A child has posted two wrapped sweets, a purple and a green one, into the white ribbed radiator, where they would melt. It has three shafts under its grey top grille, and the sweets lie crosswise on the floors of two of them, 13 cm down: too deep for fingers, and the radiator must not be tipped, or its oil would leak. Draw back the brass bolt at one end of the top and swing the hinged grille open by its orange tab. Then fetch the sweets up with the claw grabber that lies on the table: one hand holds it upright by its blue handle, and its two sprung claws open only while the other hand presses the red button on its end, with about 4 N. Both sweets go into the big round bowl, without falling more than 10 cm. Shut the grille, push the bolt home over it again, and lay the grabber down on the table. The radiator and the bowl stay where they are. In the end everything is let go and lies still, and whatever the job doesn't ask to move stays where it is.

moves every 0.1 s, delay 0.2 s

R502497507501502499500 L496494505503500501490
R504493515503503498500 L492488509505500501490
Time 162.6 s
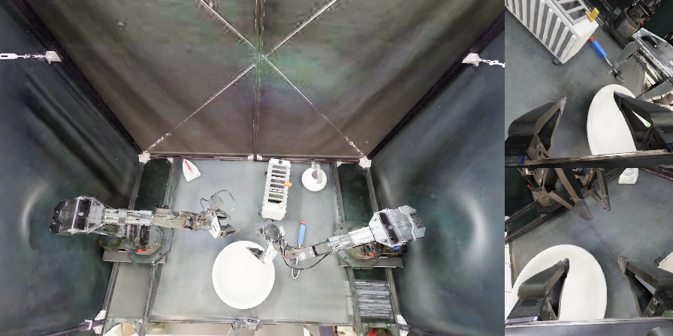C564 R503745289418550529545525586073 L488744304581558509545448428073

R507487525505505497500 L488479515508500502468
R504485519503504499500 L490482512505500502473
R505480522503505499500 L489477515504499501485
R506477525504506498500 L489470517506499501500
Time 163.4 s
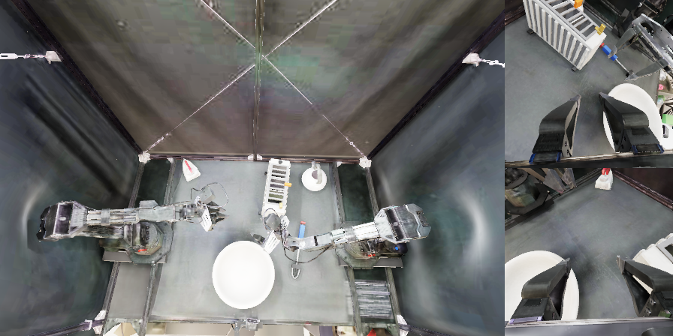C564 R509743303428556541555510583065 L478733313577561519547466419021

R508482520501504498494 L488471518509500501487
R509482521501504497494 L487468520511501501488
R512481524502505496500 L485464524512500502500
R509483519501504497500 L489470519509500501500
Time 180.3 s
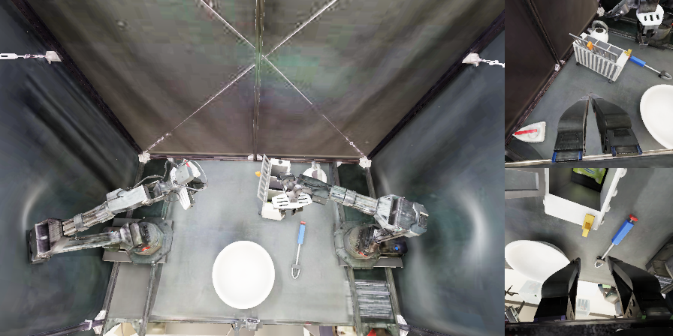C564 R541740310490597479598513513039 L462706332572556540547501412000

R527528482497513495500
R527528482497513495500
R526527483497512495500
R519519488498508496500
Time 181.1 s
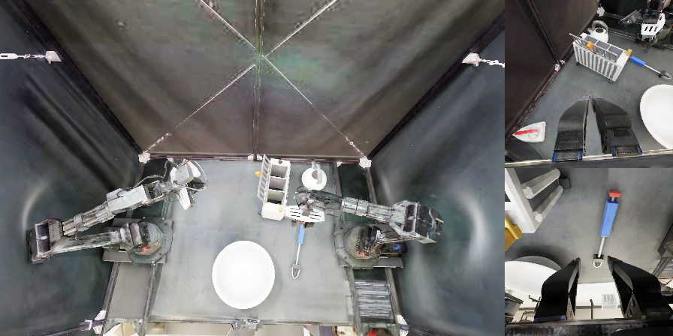C564 R554753301491597476599505484039 L462706332572556540547501412000

R513514493499504497500
R512512494499503497500
R511510495499502497500
R511510495499503497500
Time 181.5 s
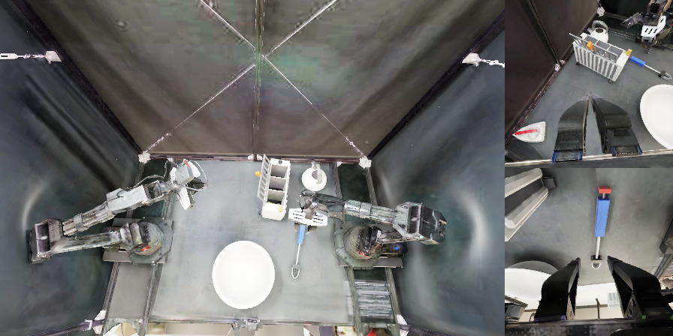C564 R557756299491597476598504479039 L462706332572556540547501412000

R511511495499503496500
R511511494499503496500
R510509495499501497500
R508507497
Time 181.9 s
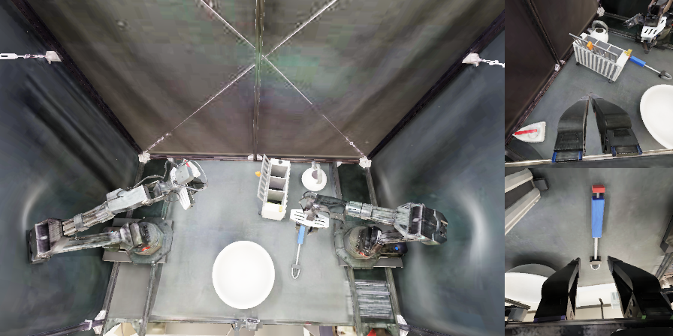C564 R558758298491597475597503475039 L462706332572556540547501412000

R507506498
R507506498
R507506498
R506506499
R504504499
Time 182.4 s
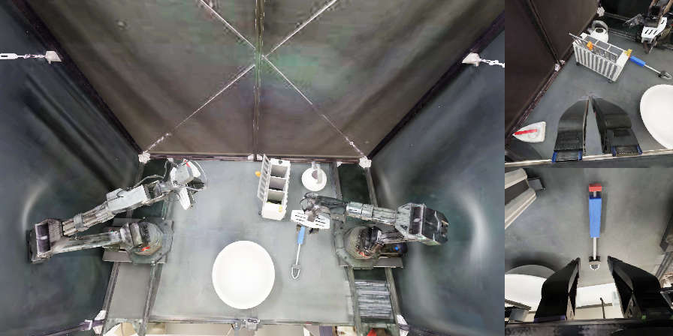C564 R559758298491596475597502474039 L462706332572556540547501412000

R503503500
R502503500
R502502500
hold
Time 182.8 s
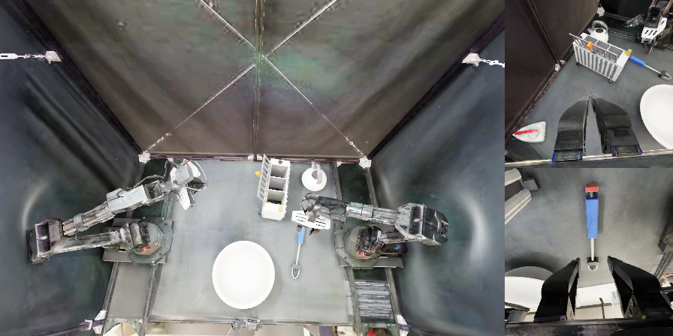C564 R560759297492596475597501475039 L462706332572556540547501412000

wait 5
R500506501
R500512501
R500523501
R501532501
R500524501
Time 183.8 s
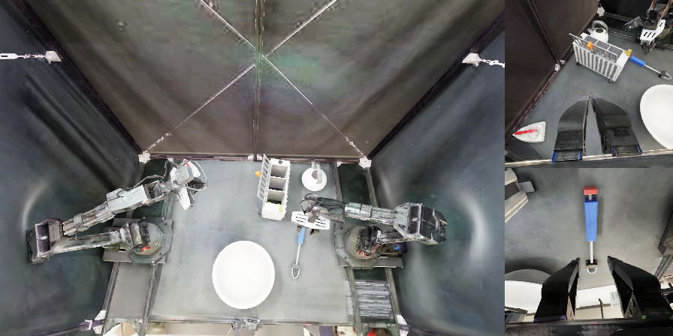C564 R561762297493597475597500475039 L462706332572556540547501412000

R500522501
R500522501
R500522501
R499519501
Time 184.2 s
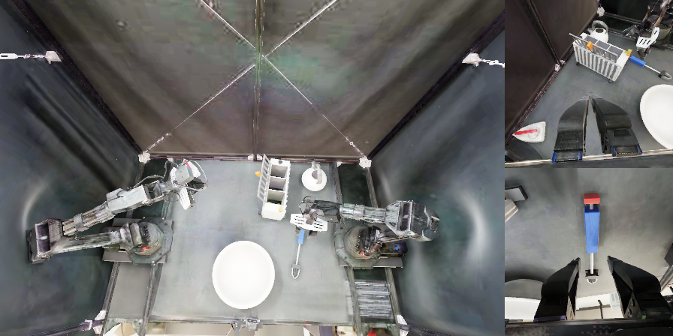C564 R561771298494597475597500476039 L462706332572556540547501412000

R500516501
R500513501
R500511500
R500509500
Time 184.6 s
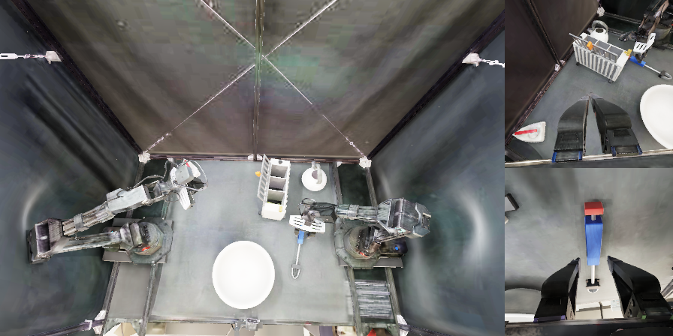C564 R561778298493597475597500476039 L462706332572556540547501412000

R500506500
R500506500
R500507500
R500508500
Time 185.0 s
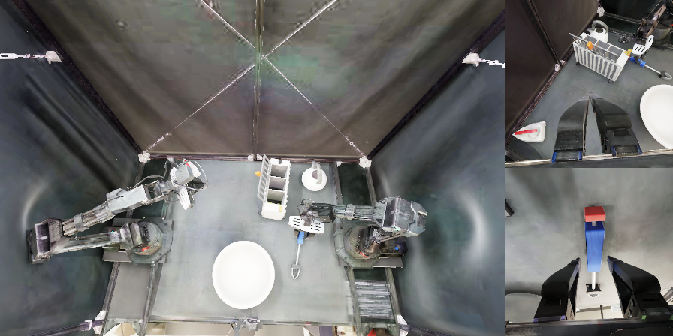C564 R561781298493597475597500475039 L462706332572556540547501412000

R500505500
R501502500
hold
hold
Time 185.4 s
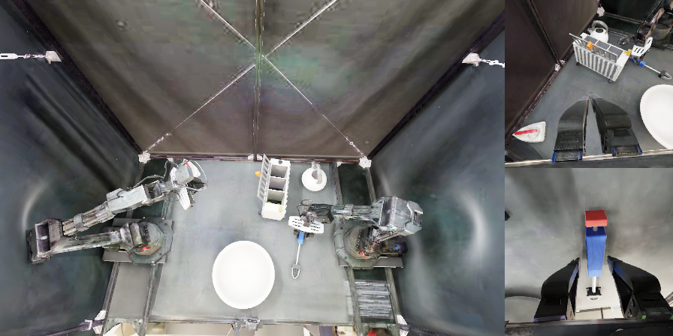C564 R561783298493597475597500475039 L462706332572556540547501412000

R500500500500500500460
R500500500500500500460
R500500500500500500475
R500500500500500500479
